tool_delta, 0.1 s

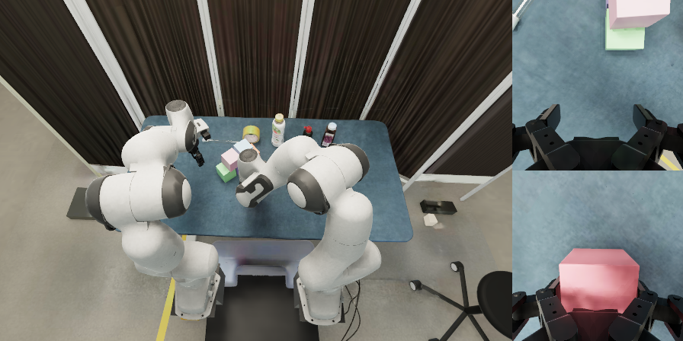R -42 1172 565, 0 100 -1, 62 -1 -78, 72. L -286 1026 679, 0 100 0, 60 0 -80, 85. Camera 1216, -1 86 51, 100 2 0

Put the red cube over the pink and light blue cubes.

R501495499500500500460 L500500500500500500501
